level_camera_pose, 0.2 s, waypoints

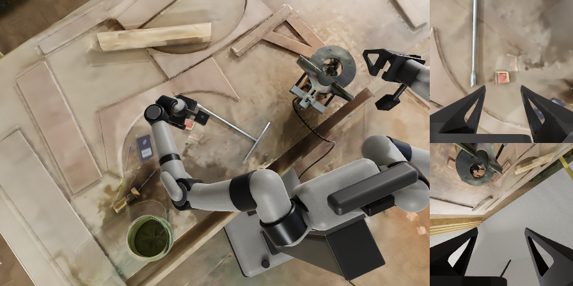R 446 877 420, -35 62 70, -90 -42 -7, 89. L -70 1326 375, 23 97 -11, -42 0 -91, 67. Camera 1410, 2 98 21, 100 -2 0
R612719355465562570410458493089 L483831344523597489458500409067

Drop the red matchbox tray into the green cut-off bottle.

L483836344524597490461500408068
